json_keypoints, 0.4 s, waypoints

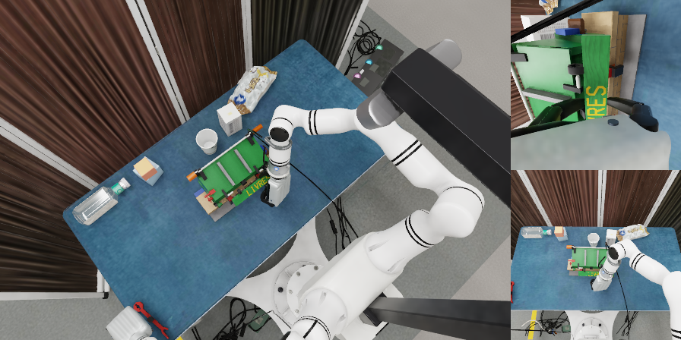R 385 -29 130, 73 10 -68, -69 3 -73, 26, tips -9 76 129, -8 125 135, -15 88 81, -33 87 76, -52 92 73. L 286 507 115, 0 1 -100, 97 22 0, 30, tips -7 72 138, -6 124 144, 6 89 89, 23 90 84, 42 97 82. Camera 139 207 1201, 26 -21 -94, -64 -77 0
{"right": {"points": [297.8, -41.3, 211.2, 400.5, -29.6, 146.2, 369.3, -28.3, 113.1], "thumb": [-9.5, 76.1, 128.6], "index": [-8.4, 124.8, 134.7], "middle": [-15.0, 88.0, 80.7], "ring": [-32.9, 87.4, 75.9], "little": [-51.9, 92.2, 72.7]}, "left": {"points": [286.9, 505.9, 235.1, 310.9, 512.2, 115.1, 261.8, 500.9, 115.2], "thumb": [-7.2, 71.7, 137.7], "index": [-5.6, 124.5, 144.5], "middle": [5.6, 89.0, 88.7], "ring": [23.5, 90.3, 84.2], "little": [41.9, 97.1, 81.7]}}

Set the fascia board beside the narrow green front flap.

{"right": {"points": [308.1, -38.3, 202.0, 402.3, -28.5, 127.6, 388.6, -28.2, 113.0], "thumb": [-9.5, 75.8, 128.7], "index": [-8.5, 125.5, 135.0]}, "left": {"points": [286.7, 506.1, 235.1, 310.8, 512.4, 115.1, 261.9, 501.2, 115.2], "thumb": [-7.2, 72.5, 137.5], "index": [-5.6, 123.9, 144.3], "middle": [5.6, 89.0, 88.8]}}
